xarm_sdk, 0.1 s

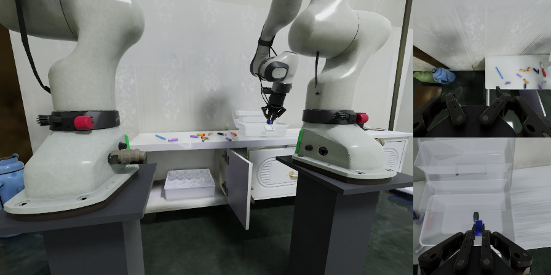R 454 -412 411, 39 -2 -92, -10 -99 -2, 17. L 346 364 721, 48 1 -88, 1 -100 0, 88. Camera -405 121 498, 96 -19 -19, -19 -98 0
right.set_servo_cartesian([454.2, -411.7, 410.7, -178.8, -22.8, -6.4])
right.set_gripper_position(167)
left.set_servo_cartesian([345.9, 363.9, 720.5, -179.9, -28.7, 0.6])
left.set_gripper_position(849)

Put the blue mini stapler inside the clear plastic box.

right.set_servo_cartesian([477.0, -435.7, 365.7, -180.3, -20.8, -5.9])
right.set_gripper_position(0)
left.set_servo_cartesian([345.9, 363.9, 720.6, -179.9, -28.7, 0.6])
left.set_gripper_position(850)
